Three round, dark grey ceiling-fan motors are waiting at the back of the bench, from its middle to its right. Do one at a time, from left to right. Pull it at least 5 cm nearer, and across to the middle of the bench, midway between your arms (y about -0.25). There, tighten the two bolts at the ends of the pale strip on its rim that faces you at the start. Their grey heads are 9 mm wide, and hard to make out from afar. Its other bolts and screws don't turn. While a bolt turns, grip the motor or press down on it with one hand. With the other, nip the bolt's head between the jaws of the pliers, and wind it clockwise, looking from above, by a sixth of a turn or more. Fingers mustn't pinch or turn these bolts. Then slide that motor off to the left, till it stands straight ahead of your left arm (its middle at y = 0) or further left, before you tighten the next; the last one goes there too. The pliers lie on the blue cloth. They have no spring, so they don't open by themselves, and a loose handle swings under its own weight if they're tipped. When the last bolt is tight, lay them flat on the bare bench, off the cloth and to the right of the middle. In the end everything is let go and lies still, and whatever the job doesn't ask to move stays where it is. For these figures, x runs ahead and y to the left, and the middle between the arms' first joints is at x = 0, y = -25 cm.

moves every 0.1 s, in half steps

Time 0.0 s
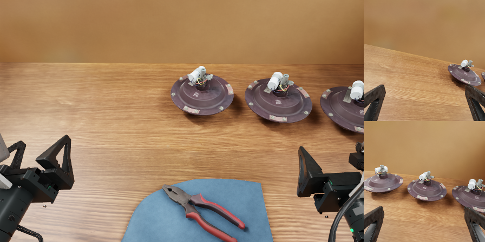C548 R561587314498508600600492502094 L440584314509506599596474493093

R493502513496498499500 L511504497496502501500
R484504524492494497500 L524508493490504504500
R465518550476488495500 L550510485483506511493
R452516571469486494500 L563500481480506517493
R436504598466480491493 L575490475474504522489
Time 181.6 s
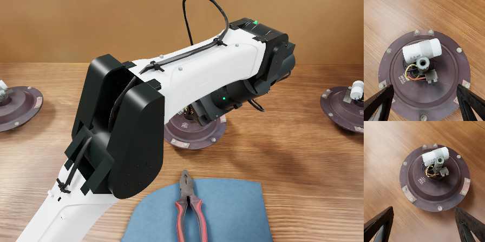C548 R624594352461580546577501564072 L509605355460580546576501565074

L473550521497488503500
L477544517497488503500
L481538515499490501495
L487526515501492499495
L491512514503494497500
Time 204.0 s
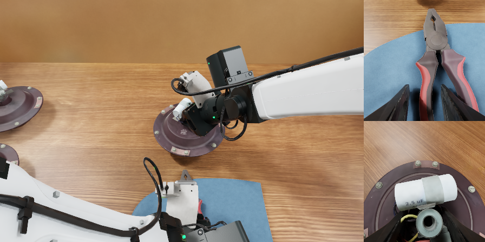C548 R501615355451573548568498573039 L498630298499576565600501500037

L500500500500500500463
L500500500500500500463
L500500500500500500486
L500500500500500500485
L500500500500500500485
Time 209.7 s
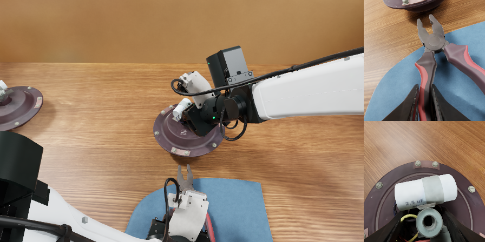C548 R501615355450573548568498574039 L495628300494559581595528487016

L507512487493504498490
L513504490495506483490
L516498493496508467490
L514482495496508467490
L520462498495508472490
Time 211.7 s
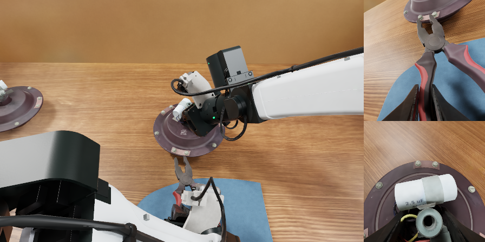C548 R501615355450573548568498574039 L497621300475552582592538504016

L547494499519492468490
L542484498515496469490
L544478497512498469490
L543474495510498470490
L543476495509498472490
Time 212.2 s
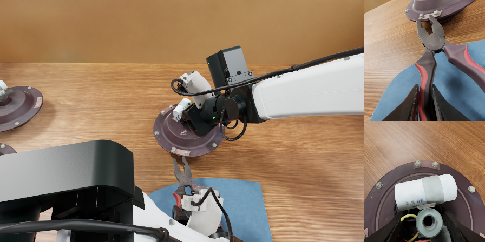C548 R501615355450573548568498574039 L497623300474549583593536508016

L543476495509500472490
L544478497508500473490
L535478496506500477490
L524482499506498483490
L511486500503498489490
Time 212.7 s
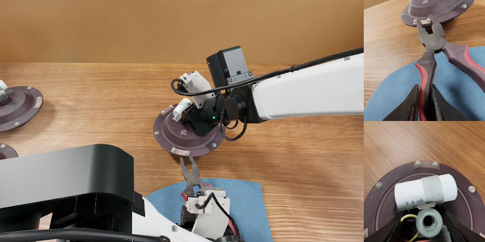C548 R501615355450573548568498574039 L501621300478548585596528509016

L506490500502500493490
L503492500
L501494501
L500494500
hold
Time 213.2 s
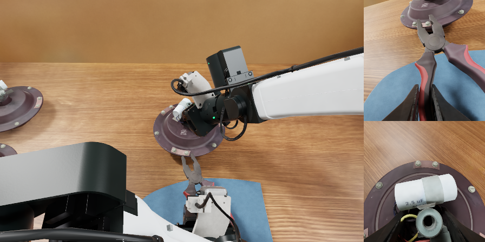C548 R501615355450573548568498574039 L502620300480548585597524509016

hold
L496502499
L496502499
L496502499
L497502500
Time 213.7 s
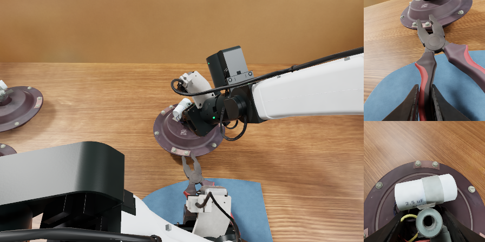C548 R501615355450573548568498574039 L503620300480548585597524509016

L496502499
L496502499
L496502499
hold
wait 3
L500504506
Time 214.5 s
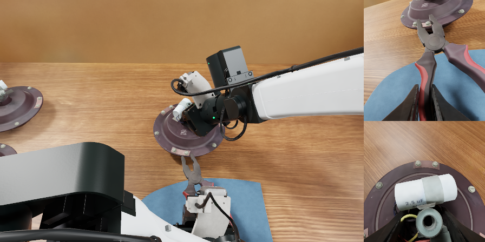C548 R501615355450573548568498574039 L502620300480548585596525509016

L501506510
L501512518
L500516525
L494516528500496506490
L491516525500496508490
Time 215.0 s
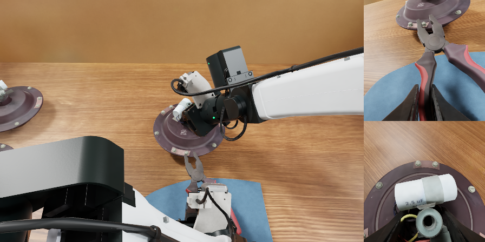C548 R501615355450573548568498574039 L503621302481549585597523508016

L494514517498498507490
L496514513500498506490
L493514510500498506490
L493514510500498506490
L493514510500496506490
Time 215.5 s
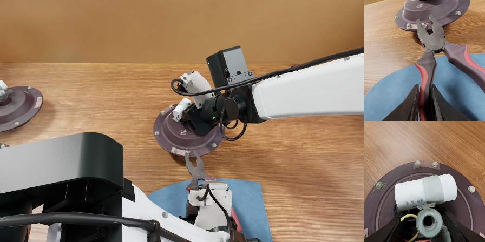C548 R501615355450573548568498574039 L504622303482549585597523508016

L491514508500496506490
L493514507
L497510503
L500504503
hold
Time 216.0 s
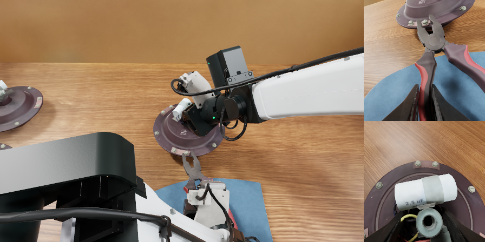C548 R501615355450573548568498574039 L502623304479549585596526509016

hold
hold
L503498500
L504498501
L503498500
L503498500
L503498500
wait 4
L501502501
L500502503
L498504507
L498508510500502497490
L496508510
L487510504498504507490
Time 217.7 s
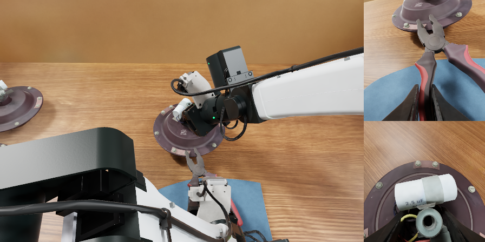C548 R501615355450573548568498573039 L505623306481548585597520510016

L480508500497502511490
L482508498497502508490
L483506497498502507490
L483506497497502508490
L485506495498502507490
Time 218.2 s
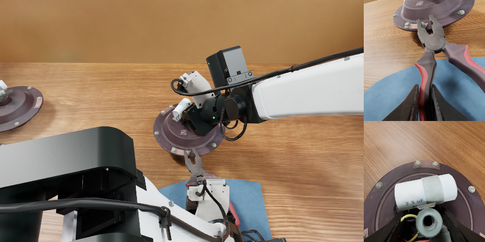C548 R501615355450573548568498573039 L503624306481548585597522510016

L489504497497502506490
L493502498
hold
hold
hold
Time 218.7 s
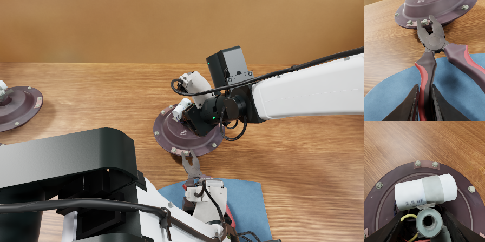C548 R501615355450573548568498573039 L502625306480548585596526509016

hold
L501498499500500497521
L501498499500500497521
L501498499500500497516
L500506497
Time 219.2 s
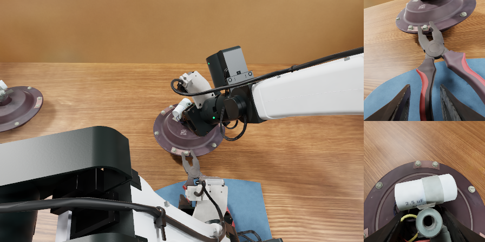C548 R501615355450573548568498573039 L502623306480547586597524509035

L499512496
L499512496
L499502496496500501511
L500494497496500501511
L501474499494500500507
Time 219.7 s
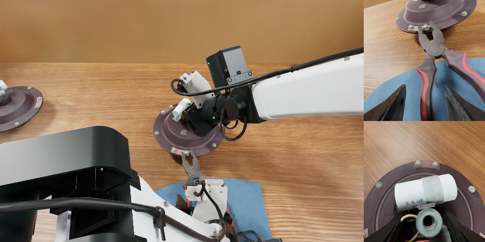C548 R501615355450573548568498573039 L502623306480547586596525509046

L506454500
L513448502495496491500
L520454506493494487500
L529478516485482473519
L535496522477470461519
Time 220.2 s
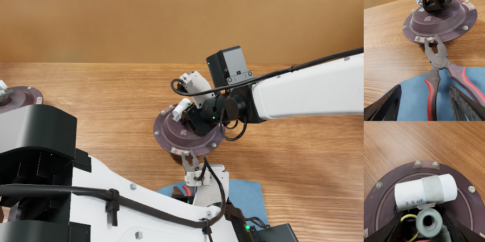C548 R501615355450573548568498573039 L502615308477552583597522513060

L538512525470464454531
L539528521468462453523
L530540510471470464517
L524544502476478476506
L517536495482488487500
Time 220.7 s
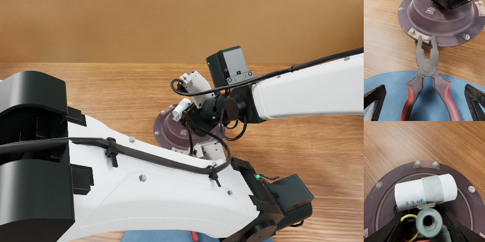C548 R501615355451573548568498573039 L507616312477568570595501530092

L514526495487492493500
L511518497492496497500
L510516499493498498500
L508516500
L508514500
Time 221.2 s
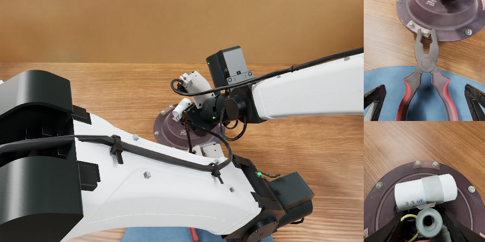C548 R501615355451573548568498573039 L508618312478571567595500532092

L507512502
L503506500
L503502500
L503500500
hold
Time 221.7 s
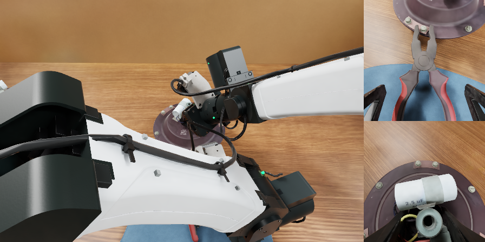C548 R501615355451573548568498573039 L509619312477572566595500532092

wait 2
L496510499
L494518497499500499500
L490530496
L487540493
L482546493
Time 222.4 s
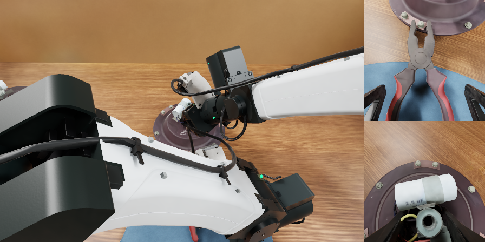C548 R501615355451573548568498573039 L509622312479572566595499532092

L483544494
L486530497
L489518500
L490512498
L490512498
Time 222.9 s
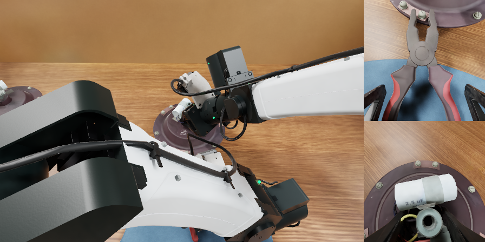C548 R501615355451573548568498573039 L509625312478572565595500533092

L492510497
L492508497
L492508497
L492508497
L492508497
L492506497
L493504498
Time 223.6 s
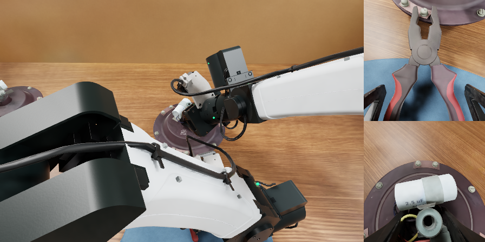C548 R501615355451573548568498573039 L508626312477572565595500533092

L496502499
hold
hold
hold
L500500500500500500464
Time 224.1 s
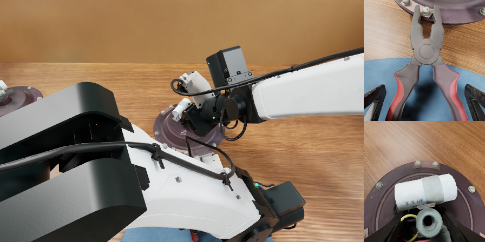C548 R501615355451573548568498573039 L508626311477572565595501533084

L500500500500500500464
L500500500500500500481
L501500501500500500488
L501500501500500500488
L501500501500500500488
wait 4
L500492500490500496504
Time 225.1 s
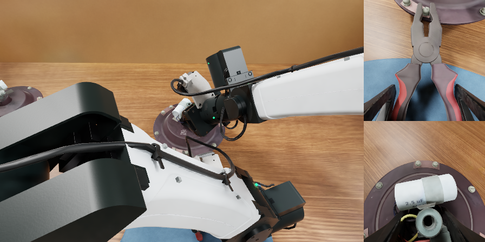C548 R501615355451573548568498573039 L508626311477572565595501533069

L499484499482500493500
L494478497475508491500
L490470496471516487500
L475466494475532491500
L463462494480546491500
